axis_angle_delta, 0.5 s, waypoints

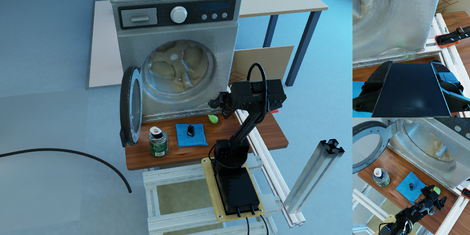R 227 -33 135, 76 -13 -64, -16 -99 1, 49. Camera -459 236 806, 69 -11 -72, -16 -99 0

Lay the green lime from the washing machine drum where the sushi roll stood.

done
